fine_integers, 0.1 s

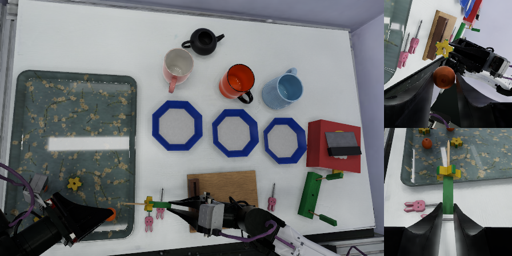R 198 120 90, 14 98 -13, 99 -14 2, 13. L 200 276 127, 49 -76 -43, 37 -27 89, 28. Camera 300 200 708, 15 -21 -97, -2 -98 21
19840,11974,8983,-14075,-12481,-12600,1315,19994,27603,12732,18895,7304,2618,2777

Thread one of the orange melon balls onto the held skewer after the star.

19846,11975,8994,-14089,-12476,-12595,0,20626,27550,12437,19038,7269,2770,1631
